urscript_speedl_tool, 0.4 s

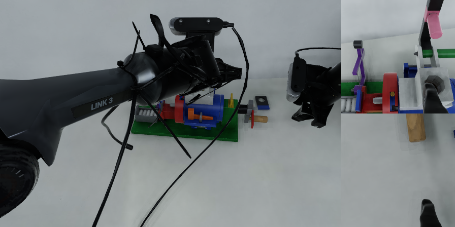R 272 483 466, -25 91 33, 29 -25 92, 36. L 46 363 461, 12 64 76, 99 0 -15, 28. Camera 547, -4 72 69, 100 5 0

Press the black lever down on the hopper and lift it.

speedl(in_tool([0.000, 0.000, 0.000, 0.00, 0.00, 0.00]), a=5) # right
rq_move(162) # right
speedl(in_tool([0.000, -0.001, 0.000, 0.01, 0.00, 0.00]), a=5) # left
rq_move(182) # left
